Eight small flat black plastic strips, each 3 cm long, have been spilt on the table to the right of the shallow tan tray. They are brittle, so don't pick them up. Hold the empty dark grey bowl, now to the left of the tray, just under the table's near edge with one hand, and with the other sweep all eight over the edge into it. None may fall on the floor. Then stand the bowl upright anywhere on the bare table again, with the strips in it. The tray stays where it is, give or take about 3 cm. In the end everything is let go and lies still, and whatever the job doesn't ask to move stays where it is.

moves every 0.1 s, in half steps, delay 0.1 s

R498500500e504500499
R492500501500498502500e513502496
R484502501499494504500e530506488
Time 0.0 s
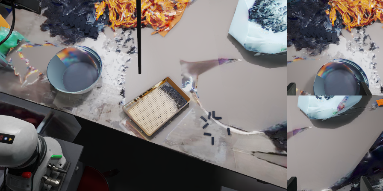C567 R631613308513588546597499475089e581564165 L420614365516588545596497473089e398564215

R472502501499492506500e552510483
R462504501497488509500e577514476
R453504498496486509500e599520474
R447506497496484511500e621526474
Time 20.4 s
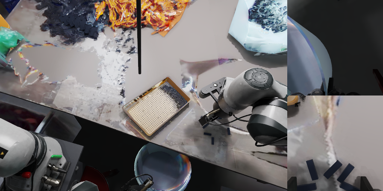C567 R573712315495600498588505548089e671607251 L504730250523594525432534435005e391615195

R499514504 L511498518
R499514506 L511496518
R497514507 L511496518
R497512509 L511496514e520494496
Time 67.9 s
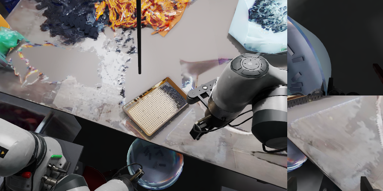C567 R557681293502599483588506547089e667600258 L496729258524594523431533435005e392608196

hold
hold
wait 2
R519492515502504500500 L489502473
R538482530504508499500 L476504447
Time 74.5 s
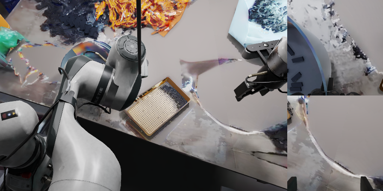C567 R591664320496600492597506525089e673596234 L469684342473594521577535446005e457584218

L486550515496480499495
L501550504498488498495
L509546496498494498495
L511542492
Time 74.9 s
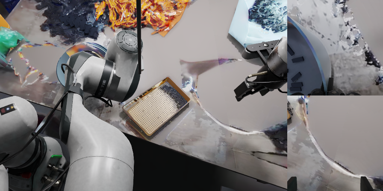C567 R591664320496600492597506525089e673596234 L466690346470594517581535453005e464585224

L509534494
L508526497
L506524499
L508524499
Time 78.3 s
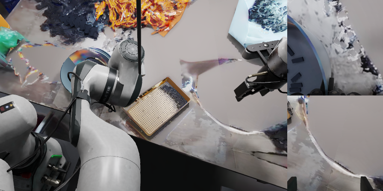C567 R591664320496600492597506524089e673596234 L467698346470594517582535454011e467589226

L499502494498500498524
L499502494498500500515
L497502492496500501506
L497502492
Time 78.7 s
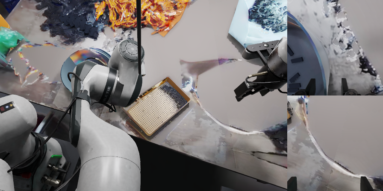C567 R591664320496600492597506524089e673596234 L467698346471594517582534454040e467589226

L497502492
L497502492
L497502492
L497502494
L497500496
hold
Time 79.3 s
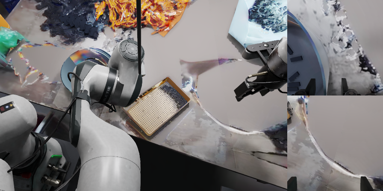C567 R591664320496600493597506525089e673596234 L467698345471594517582534454040e467589226

L507476495500502500506
L514454489500502500506
L520422486500502500515
L521400482500502502511
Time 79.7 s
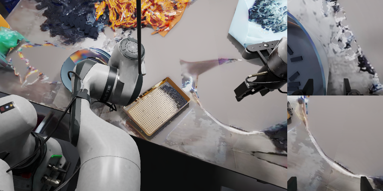C567 R591664320496600493597506525089e673596234 L468696345471594516582533454047e466588225

L517378481500500502529
L511364480500498502520
L503374483502496502531
L499388486502496502521
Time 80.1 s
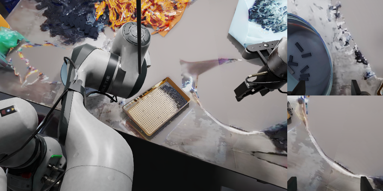C567 R591664320496600493597506524089e673596234 L472679344472595516582532452072e461585221

L494428487503496504512
L492460489
L490482490
L488492492
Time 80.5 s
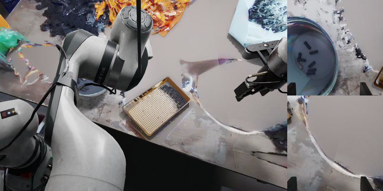C567 R591664320496600493597506524089e673596234 L473669344473595516582532452089e458584219

L488492492
L488492492
L490492492
L490494492
L490494492
L490494492
L490494492
L490494492
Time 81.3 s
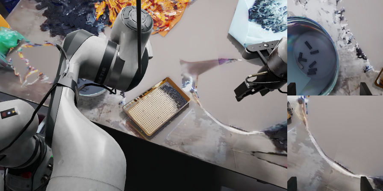C567 R591664320496600493597506524089e673596234 L472669344472595517582533453089e458584219

L492494491
L497494492
L497496494
L497498496
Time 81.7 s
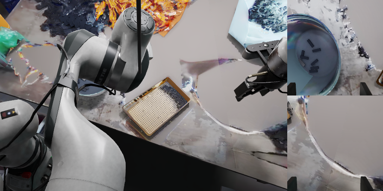C567 R591664320496600493597506524089e673596234 L472668343470594517582534454089e457584218

L497498496
L497498496
L497498496
L497498496
L497498496
L498498498
hold
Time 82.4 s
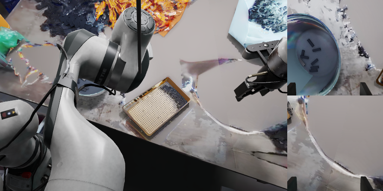C567 R591664320496600493597506524089e673596234 L472668343470594517582534454089e457584218

L496502499
L496502499
L496502499
L496502499
L498502498
L498502498
L498502498
L498502498
L498502498
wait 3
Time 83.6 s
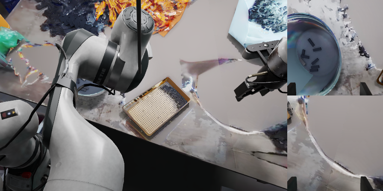C567 R591664320496600493597506524089e673596234 L471667343470594517582534454089e457584218

hold
hold
hold
hold
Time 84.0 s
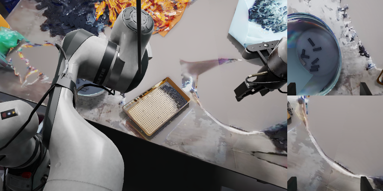C567 R591664320496600493597506524089e673596234 L471668343470594517582534454089e457584218

done
